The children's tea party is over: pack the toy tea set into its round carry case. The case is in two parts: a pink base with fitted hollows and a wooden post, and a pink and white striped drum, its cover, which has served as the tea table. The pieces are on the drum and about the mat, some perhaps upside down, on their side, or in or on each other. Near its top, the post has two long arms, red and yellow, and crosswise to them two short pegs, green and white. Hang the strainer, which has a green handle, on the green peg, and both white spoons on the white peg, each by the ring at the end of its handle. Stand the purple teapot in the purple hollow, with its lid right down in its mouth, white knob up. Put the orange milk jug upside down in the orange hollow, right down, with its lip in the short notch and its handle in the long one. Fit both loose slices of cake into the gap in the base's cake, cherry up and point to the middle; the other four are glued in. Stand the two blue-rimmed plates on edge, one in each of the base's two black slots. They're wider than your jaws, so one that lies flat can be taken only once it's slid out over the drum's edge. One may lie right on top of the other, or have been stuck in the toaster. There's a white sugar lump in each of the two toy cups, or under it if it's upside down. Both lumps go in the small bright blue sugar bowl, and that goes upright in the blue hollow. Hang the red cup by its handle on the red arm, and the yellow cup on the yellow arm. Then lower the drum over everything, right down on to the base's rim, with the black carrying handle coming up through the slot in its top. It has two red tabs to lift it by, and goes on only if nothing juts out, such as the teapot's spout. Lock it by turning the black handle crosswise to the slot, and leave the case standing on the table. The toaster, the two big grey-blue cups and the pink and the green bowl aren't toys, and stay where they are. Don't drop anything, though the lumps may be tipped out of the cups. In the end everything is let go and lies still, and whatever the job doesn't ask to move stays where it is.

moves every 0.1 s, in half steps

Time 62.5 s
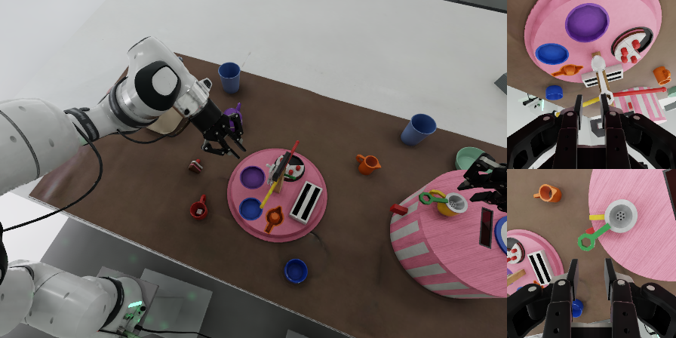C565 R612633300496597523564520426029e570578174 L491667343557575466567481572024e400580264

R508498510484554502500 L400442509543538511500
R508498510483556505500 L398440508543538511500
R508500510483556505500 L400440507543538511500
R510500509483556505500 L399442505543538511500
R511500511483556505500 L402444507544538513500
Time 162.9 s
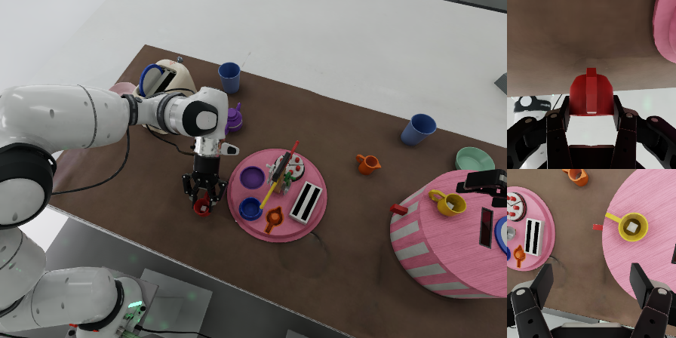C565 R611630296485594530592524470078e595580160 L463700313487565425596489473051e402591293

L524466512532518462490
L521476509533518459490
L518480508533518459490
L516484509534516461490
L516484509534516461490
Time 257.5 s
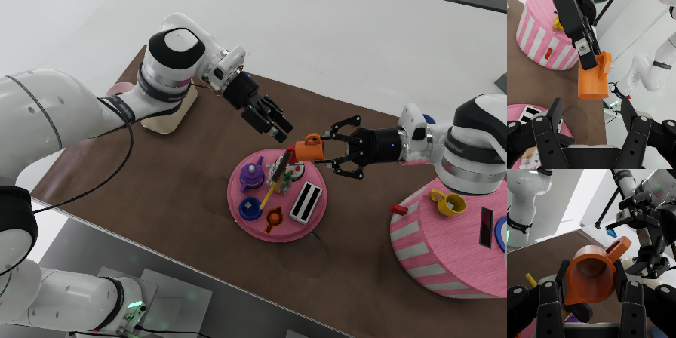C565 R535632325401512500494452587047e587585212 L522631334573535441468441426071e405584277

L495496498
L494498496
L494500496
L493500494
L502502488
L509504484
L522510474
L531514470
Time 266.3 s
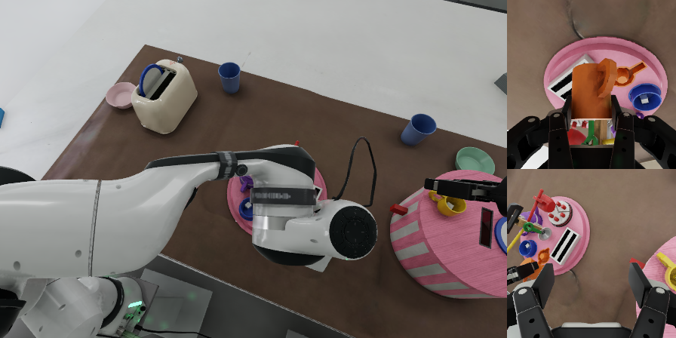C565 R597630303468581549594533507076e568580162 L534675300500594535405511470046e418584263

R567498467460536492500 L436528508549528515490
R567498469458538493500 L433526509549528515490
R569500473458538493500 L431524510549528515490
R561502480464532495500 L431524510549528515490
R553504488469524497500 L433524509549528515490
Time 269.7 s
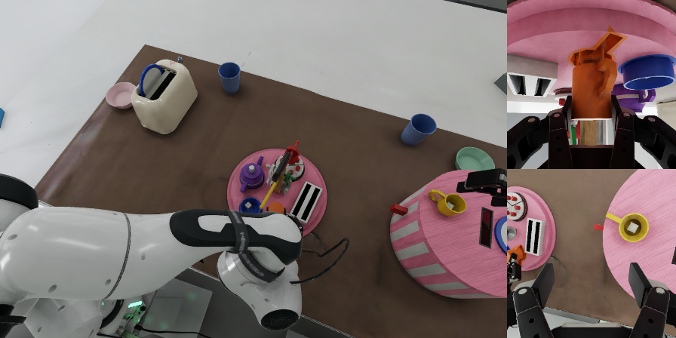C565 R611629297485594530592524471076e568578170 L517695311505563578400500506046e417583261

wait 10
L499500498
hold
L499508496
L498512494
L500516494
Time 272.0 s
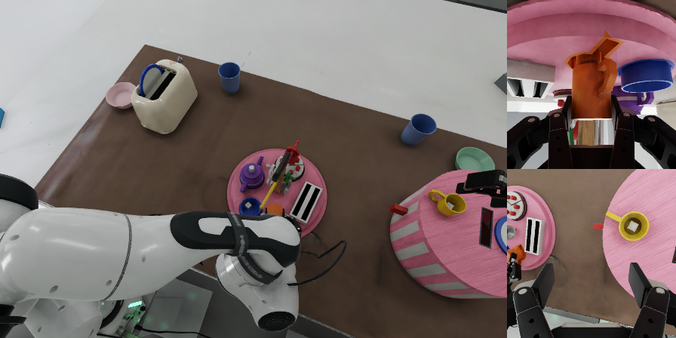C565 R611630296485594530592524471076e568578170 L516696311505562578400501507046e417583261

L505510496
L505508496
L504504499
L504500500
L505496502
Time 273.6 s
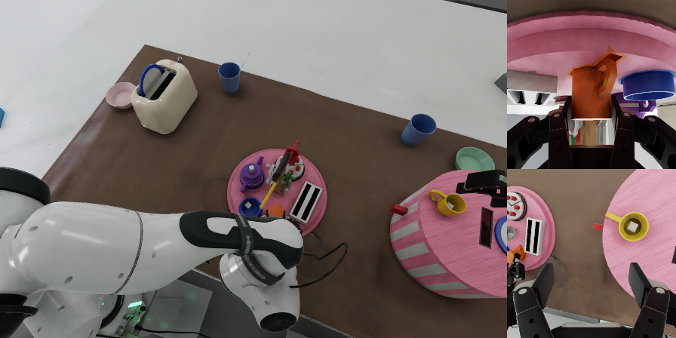C565 R611630296485594530592524470076e568578170 L517700310505562578400500507046e420585263

L500522500
L501518502
L501514502
L501508502
L499506503
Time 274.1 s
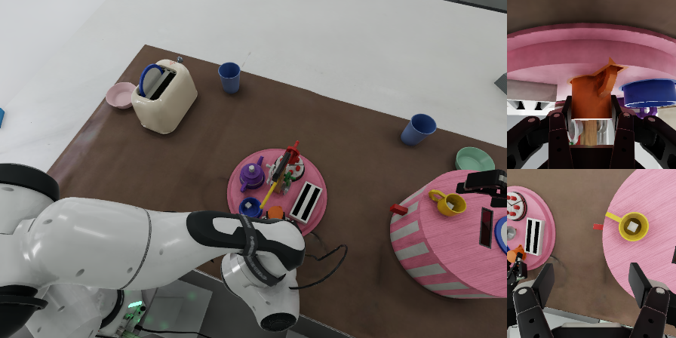C565 R611630296485594530592524470076e568578170 L517702311505562578400500507046e421585265

L498506501
L498506501
L498506501
L498506501
L498506501
L498506501
L498506501498500501514
L498506501498500501510
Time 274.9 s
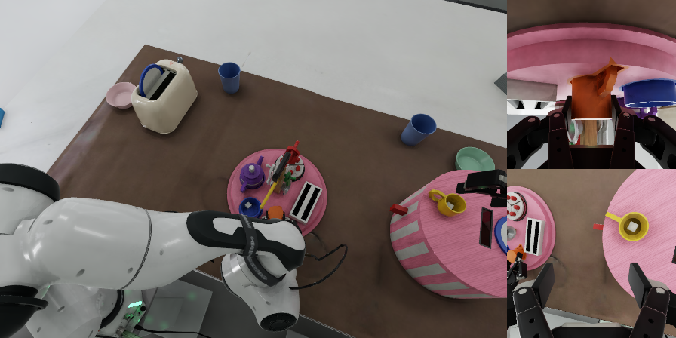C565 R611630296485594530592524470076e568578170 L517702311505562578400500506049e422585265

L498506501498500501510
L498504501
hold
L503494497
L503492497
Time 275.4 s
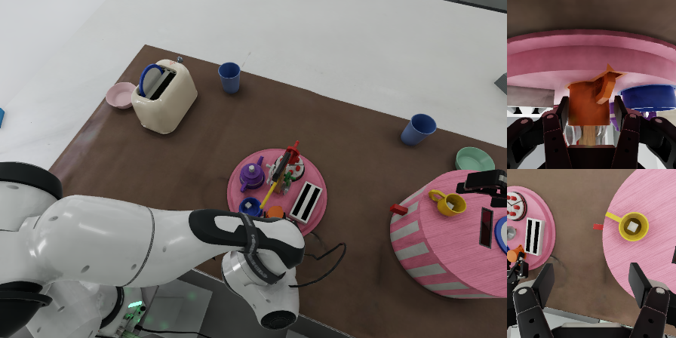C565 R611630296485594530592524470076e568578170 L517704311504563578400499506056e422586266

L504492499
L502492499
L500492500
L499494498
L497494499
R499502503497496499500 L498486490
R500504504492492497500 L496480480
R497510510484484491500 L491460461500498500500
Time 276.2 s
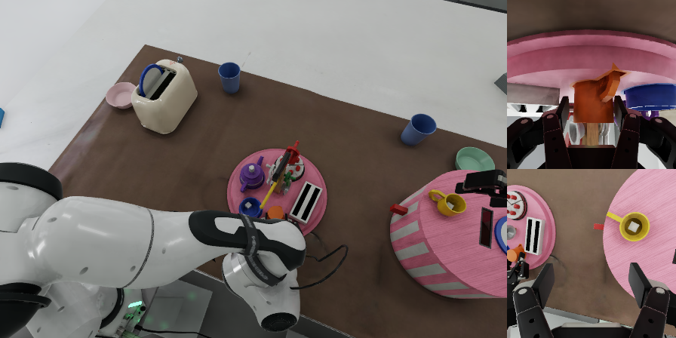C565 R610630296485595529593523472076e568578171 L518703309506563578400500507056e422585265

R499514513473474487500 L485444446499494498500
R496514523466468483500 L471432438497480493500
R498512533463464482500 L461422440495470487500
R502512538461462483500 L453422447493460481500
R504510537459462484500 L450424455491454478500
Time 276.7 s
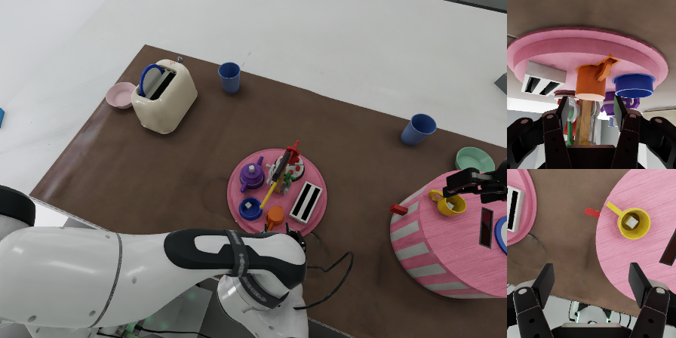C565 R608634298493599508599507488076e574577180 L516692299502566576401509494056e416583256

R506510536459462484500 L447428469490452476500
R505508535459462484500 L446432478490450476500
R505506535461462483500 L445434496488450475500
R506506532461464483500 L443434508488448475500
R506504532461464483500 L440434523488448475500
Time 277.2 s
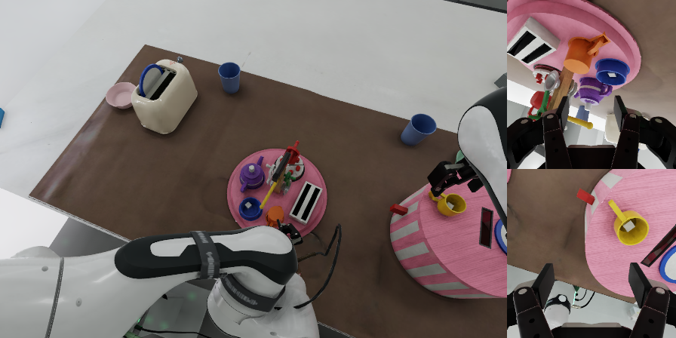C565 R607638301508598484599494512076e582579196 L510679296492571570409525465056e407581247

R508504531461464483500 L440436534488448475500
R509504533461464483500 L441438536485450474500
R509504533461466483500 L441440536485450474500
R508506531461466483500 L441438536485450474500
R508506531462466485500 L440438534485448474500
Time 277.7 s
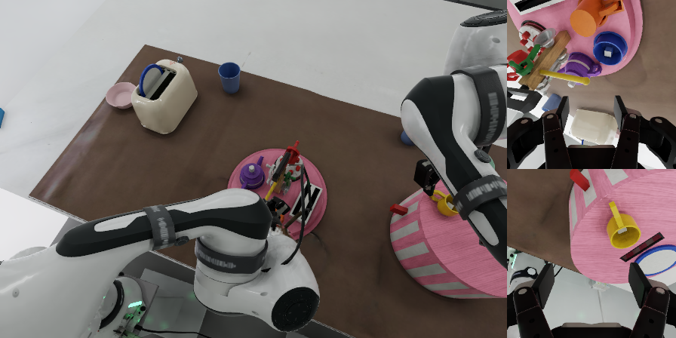C565 R606641305527590466592487538076e587585212 L502667304486577562429536439056e399580241

R508506531462468485500 L442440534485448474500
R508506531462468485500 L443442531483450474500
R507506529461468483500 L445442530483450474500
R507508529461468483500 L447444529483450472500
R507508528461470483500 L448444527483450472500
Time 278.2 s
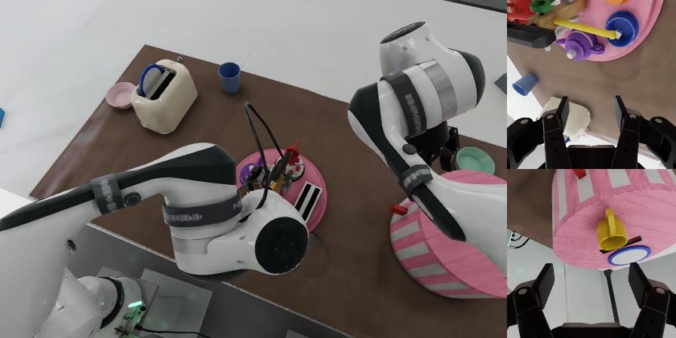C565 R605644309549575455577487562076e585592225 L494655313483584552458541419056e394580237

R508508527461470483500 L450444526483450472500
R508508527461472483500 L449444524483452472500
R510508524461472483500 L451444524483452472500
R517512517464476486500 L451446524483452472500
R525516509467478487500 L453446523483452472500
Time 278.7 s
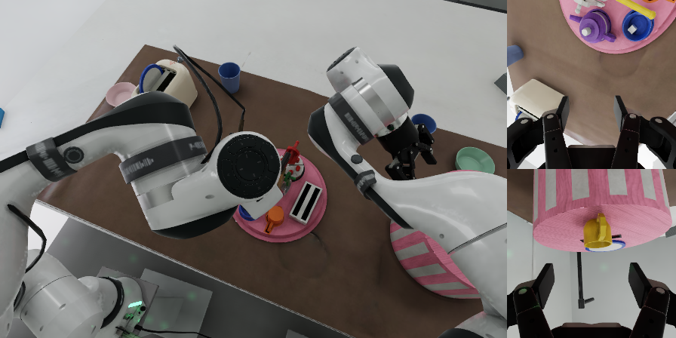C565 R604648314567558454560494580076e581599233 L486643321486590541492540409056e391581235

R549524487477488490500 L453452523483452472500
R570532466484494493500 L452458521483454472500
R570524464490498495500 L465474509483466479500
R571516461494500496500 L461480509483466479500
R566508459 L455482511484462476500
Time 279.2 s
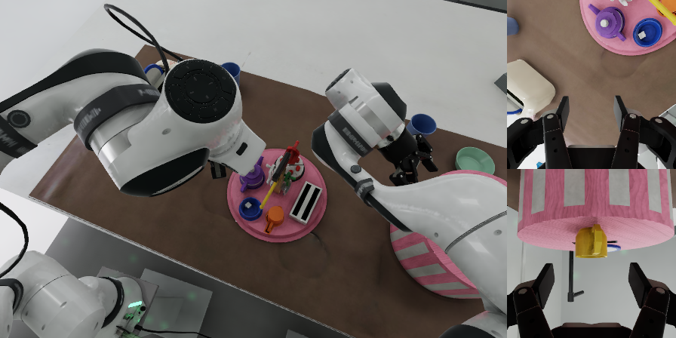C565 R611655312571552452556499583076e583599233 L478635327491594532520534408056e389581234

R549498466 L445484518483456472500
R536494471 L435484521482454471500
R525490477 L431490521482454471500
R519490482 L428496520482454471500
R518490484 L427504518482454471500
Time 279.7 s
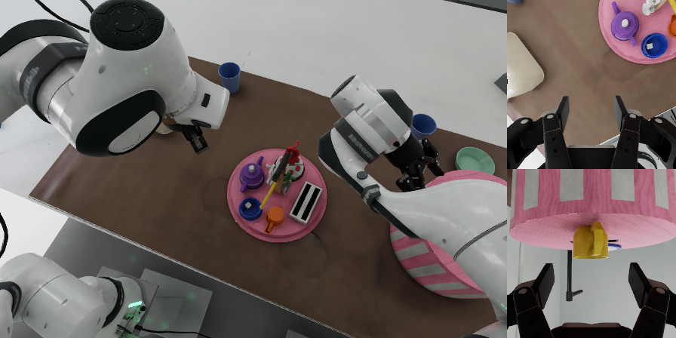C565 R614656310572551453556499583076e584596230 L467630336499597524551521416056e387582232

R518492486 L427508518483454468500
R516492487 L427510518483454468500
R512496491 L428510520485454467500
R504498494 L431508521487454467500
L433508522487454467500
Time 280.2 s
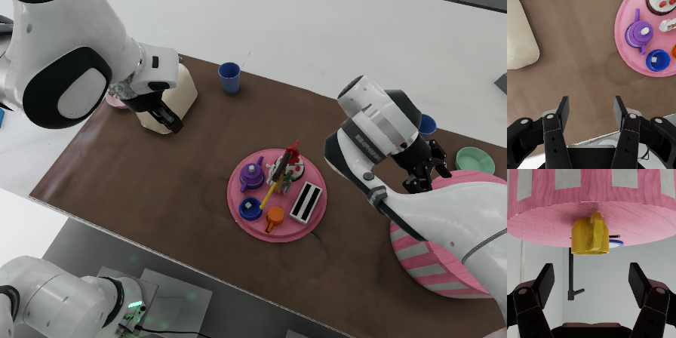C565 R617655308571551452557499582076e585595229 L451630343510598517575504434056e385583230

R494502500 L436506523487454467500
R494502502 L443506520489456468500
L461506511492468473500
L471506507493472477500
L477506502494476479500
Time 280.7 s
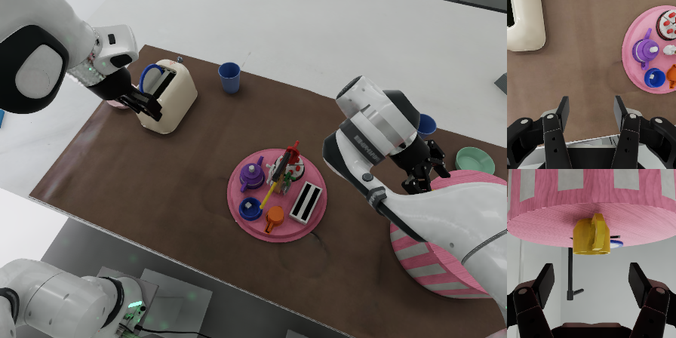C565 R616655308571551452556499583076e585595229 L440630349519597515588490454056e384583228

L480504504494478479500
L483504500495480481500
L487504499495482483500
L496504495497488486500
L498504494497490486500
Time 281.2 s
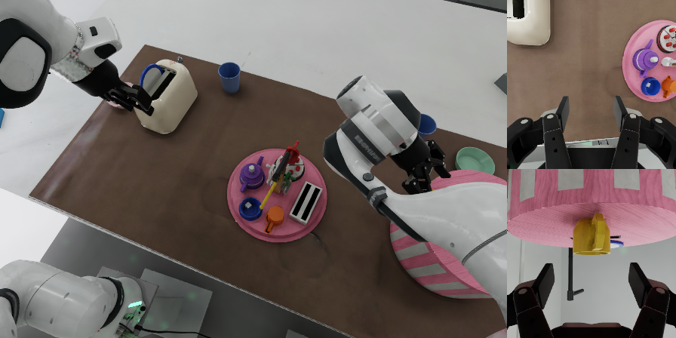C565 R616655308571551452556499583076e585595229 L436630352524596515592483464056e384583228

L498504494497490486500
L494504496496488484500
L492504497496488484500
L496504495497490486500
L502504493497494488500
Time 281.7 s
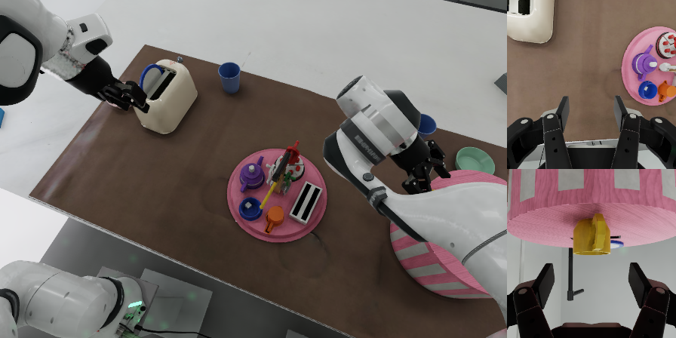C565 R616655308571551452556499583076e585595229 L433630353526595515593479469056e384583228

L509504490498496490500
L511504489499498492500
L511504489499498492500
L511504489501498491500
L507504491500498494500
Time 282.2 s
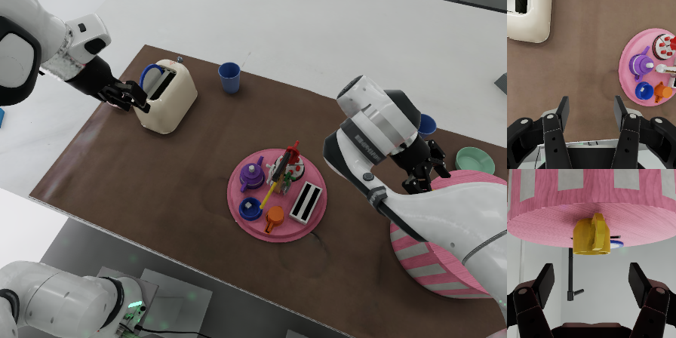C565 R616655308571551452556499583076e585595229 L434630353529595515593476471056e384583228

L503502492
L502500493
L503498497
hold
hold
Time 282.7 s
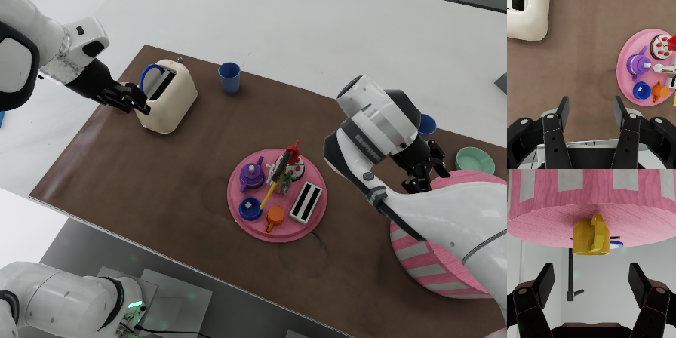C565 R616655308571551452557499582076e585595229 L434630351530594515593475471056e384584226

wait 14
R507504495
R515508490
R529516480
R541522473
R540524471
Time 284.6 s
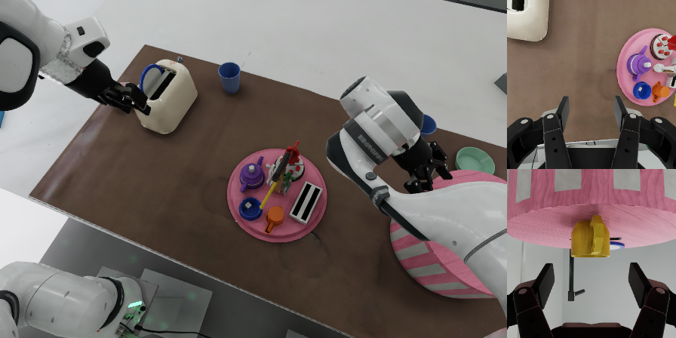C565 R619657307570551450558500582076e586595229 L434631351530594515592476471056e384584226

R540524469
R535518469
R531514469
R528510467
R524508469
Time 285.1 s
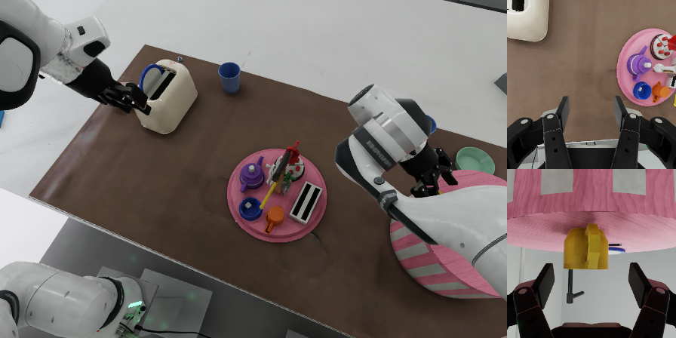C565 R623660305570551450558501582076e588594228 L434630352530594515592476471056e384584226

R522510470
R521512472
R519516473
R516514476
R513510478
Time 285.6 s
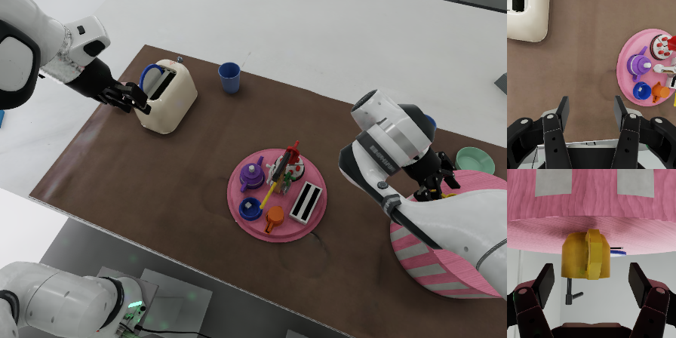C565 R626662304570550450557502582076e588593226 L434630352530594515592476471056e384584226

R512504480
R510502481
R510502481
R510502481
R508502482
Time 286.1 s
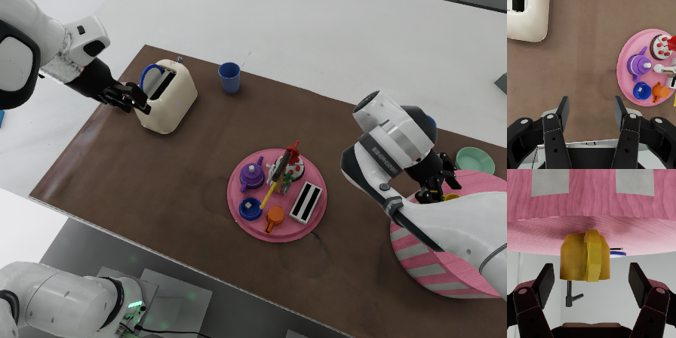C565 R626662303570551451557500582076e588592225 L434630352530594515593476471056e384584226

R504502483
R501504487
R500506494
R500506500
R500504504
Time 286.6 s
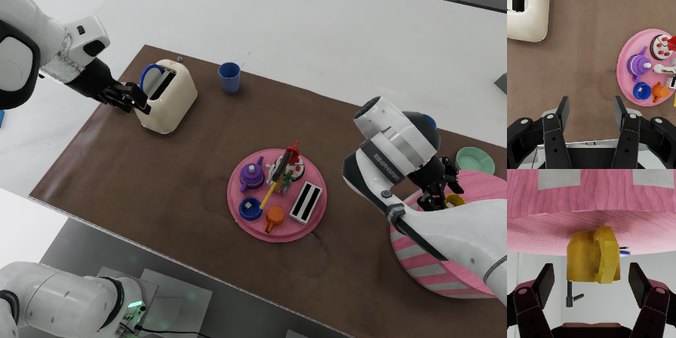C565 R627662300571551452556499583076e588590222 L434630352530594515593476471056e384584226

R500502506
R500500506
R500500506
R500500506
R498500507
R498500507
R498500507
R498500507
R500500504
R500502504
R499502503
hold
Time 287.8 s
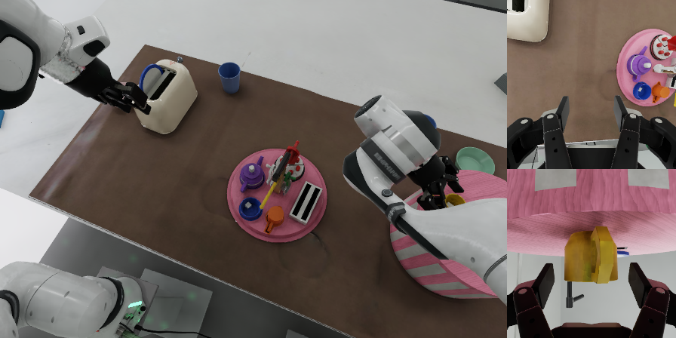C565 R627662301571552452557499582076e588591223 L434630352530594515593476471056e384584226

hold
hold
R499498498498500501460
R499496498500500500460
R499496498500500500460
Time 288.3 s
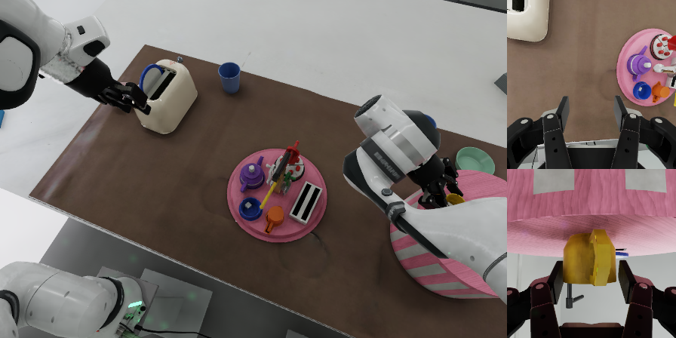C565 R627663301571552452557499582054e588591223 L434630352530594515592476471056e384584226

R499498498498500501460
R499498498498500501460
R499498498498500501460
R499498498500500500460
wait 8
R497480499
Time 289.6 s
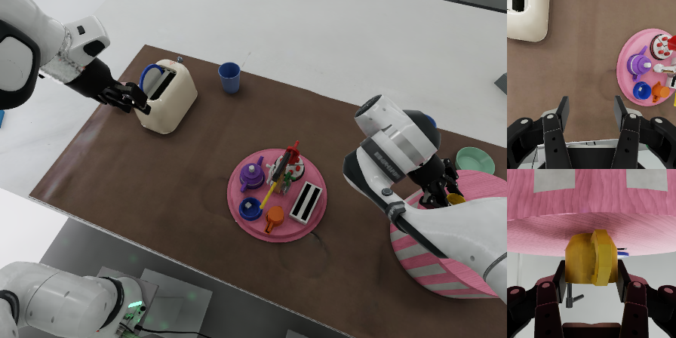C565 R627662301571552452557499582050e588591223 L434630352530594515592476471056e384584226

R497462499
R467438502508502499490
R435422504519504499490
R413424504523506499490
R406432503528508500490
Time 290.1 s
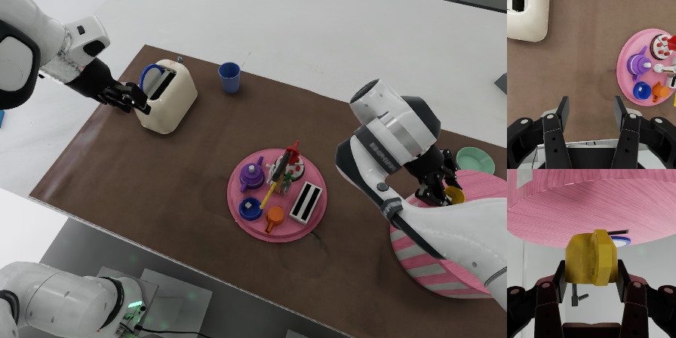C565 R618652302570555454558494581050e585590221 L434630352530594515592476471056e384584226

R411446503529510497490
R441466502523508498490
R441480502521510498490
R434486502523512498490
R420486504525512499490
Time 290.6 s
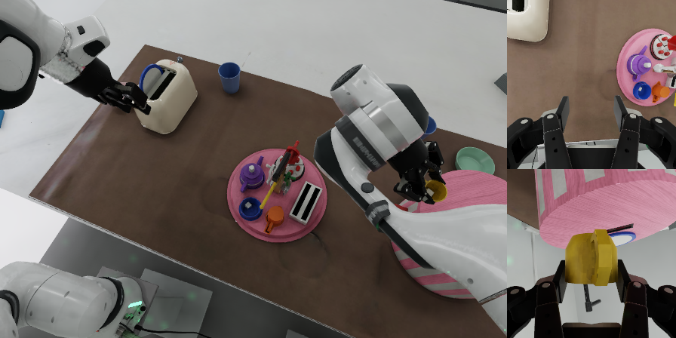C565 R603645303568561459562483577050e581588219 L434630352530594515592476471056e384584226

R438488505521508498490
R433492505521508498490
R429498504523510498490
R418500504525512497490
R435500504521510498490
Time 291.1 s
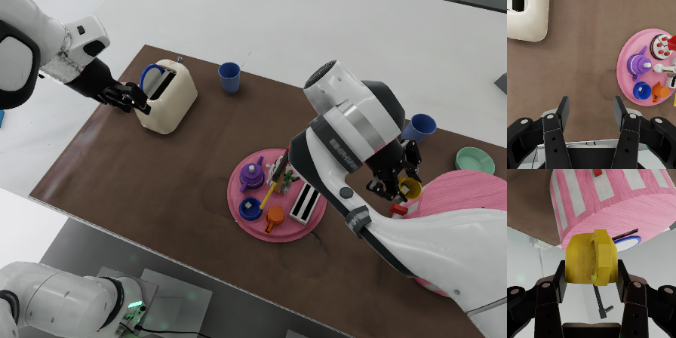C565 R589644304566566465565473571050e577588219 L434630352530594515592476471056e384584226

R431500506521510498490
R426504508521512498490
R416504510523512499490
R431506510519510499490
R427508512519510499490
